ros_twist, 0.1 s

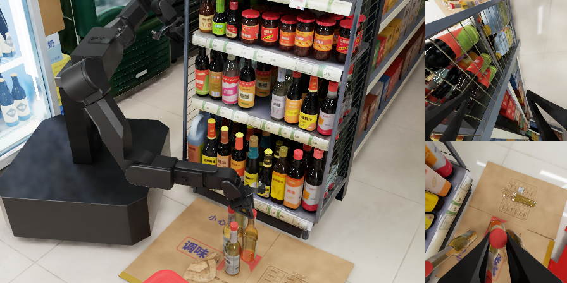R 587 -296 253, 51 -5 -86, -8 -100 0, 27. L 264 296 662, 55 -1 -83, -58 72 -39, 99. Camera 582 -1615 1467, -8 82 -56, 99 10 0

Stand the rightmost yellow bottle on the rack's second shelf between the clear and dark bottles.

right_twist: {linear: {x: 0.001, y: -0.149, z: 0.012}, angular: {x: 0.02, y: 0.00, z: -0.19}}
right_gripper: {position: 0.000}
left_twist: {linear: {x: 0.000, y: 0.000, z: 0.000}, angular: {x: 0.00, y: 0.00, z: 0.00}}
left_gripper: {position: 0.099}
